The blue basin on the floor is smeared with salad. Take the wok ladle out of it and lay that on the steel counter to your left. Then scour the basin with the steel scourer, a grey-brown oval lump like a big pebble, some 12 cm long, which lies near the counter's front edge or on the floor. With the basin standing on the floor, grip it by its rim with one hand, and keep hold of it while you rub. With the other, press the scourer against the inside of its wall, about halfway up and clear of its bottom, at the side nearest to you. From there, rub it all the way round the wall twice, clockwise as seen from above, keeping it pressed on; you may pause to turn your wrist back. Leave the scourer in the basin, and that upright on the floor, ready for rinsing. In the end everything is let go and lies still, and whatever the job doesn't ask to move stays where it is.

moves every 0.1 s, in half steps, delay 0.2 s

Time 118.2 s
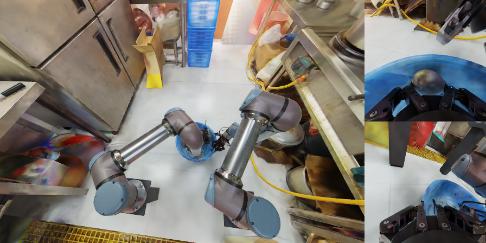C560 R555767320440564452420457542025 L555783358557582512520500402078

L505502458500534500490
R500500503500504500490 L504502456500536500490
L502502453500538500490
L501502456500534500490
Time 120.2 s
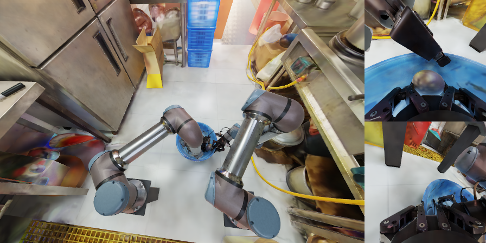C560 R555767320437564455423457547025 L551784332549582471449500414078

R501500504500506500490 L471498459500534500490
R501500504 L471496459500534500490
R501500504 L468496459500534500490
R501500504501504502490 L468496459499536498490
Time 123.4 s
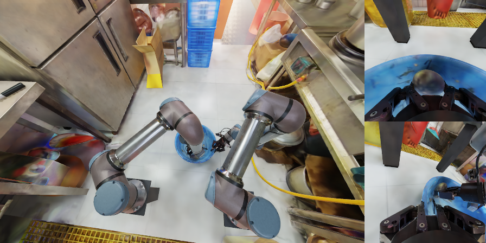C560 R555767320436564457424457549024 L516782310499582443400501504078

R502500506 L449500499498536501490
R502500506 L447500500498538501490
R502500506 L452502499498534501490
R502500506500498500490 L451502502498536501490
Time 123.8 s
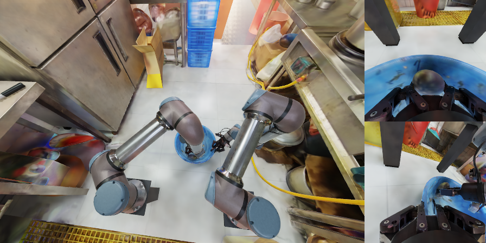C560 R555767320436564456424457548024 L510782310490582444402501518078

R502500506 L450502503498536501490
R502500506 L446500506498538501490
R502500506 L452500507498534501490
R502500506502498499490 L450500508500536503490
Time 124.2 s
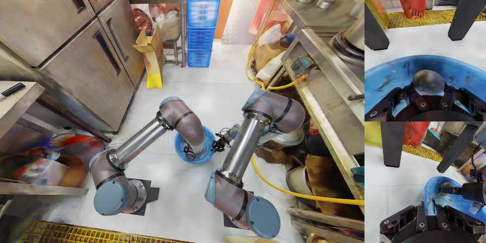C560 R555767320437564456423457547024 L505782311482582446406501533078

R502502506 L450500511500536503490
R502502506 L449500512500538503490
R502500506 L456500511498534501490
R502500506 L473502518508524497490
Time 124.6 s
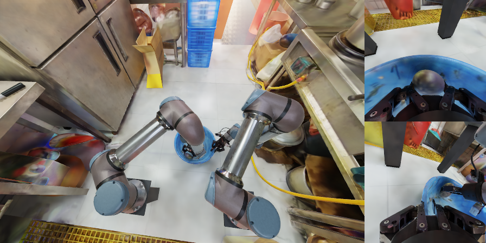C560 R555767320437564455423457546024 L500782313474582450412500547078

R502500506 L491504525514516492490
R504500505 L506504531520508487490
R504500505 L517504535525504483490
R504500505 L524506537527502482490
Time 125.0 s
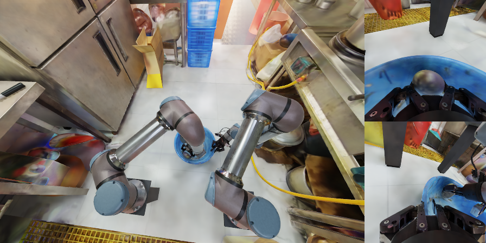C560 R555767320438564455423457546024 L496783315470584455417500555078

R504500505 L525508539525500483490
R502500506 L526512540525500483490
R502500506 L528514539525500483490
R502500506 L528514539523500484490
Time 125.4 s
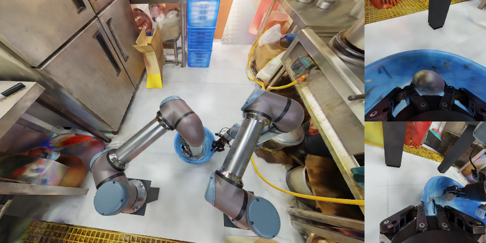C560 R555767320438564455422457546024 L499784320476591465417500556078

R502500506 L526516538523500484490
R502500503 L522518536522500486490
R502500503 L521518534520500487490
R502500503 L520518533517500487490
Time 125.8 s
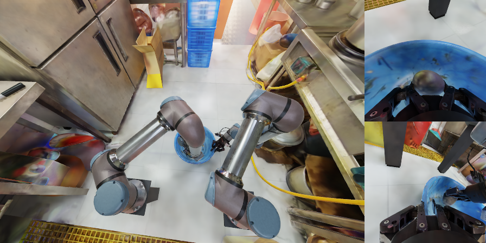C560 R555767320438564455422457546024 L503785325483595474417500556078

R502500503 L519516531516500488490
R502500503 L516516528514500489490
R502500503 L514514525515500491490
R502500503 L511514521514500492490
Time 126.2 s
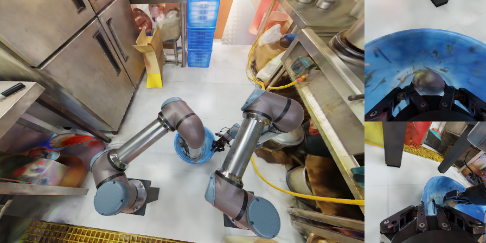C560 R555767320438564455422457546024 L506787329488598482417500556078

R501500504 L512512519512500493490
R501500504 L509512515511500491490
R501500504 L508512514510500493490
R502500503 L507510512508500494490
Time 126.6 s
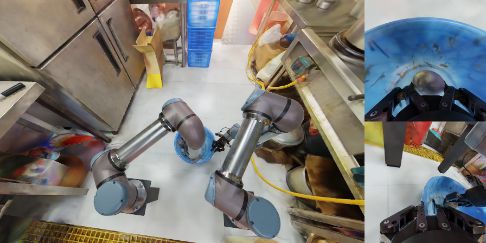C560 R555767320438564455422457546024 L508788332492599488417500556078

R502500503 L506510511508500494490
R502500503 L506510511506500495490
R502500503 L505508509506500495490
R502500503 L503508508505500496490
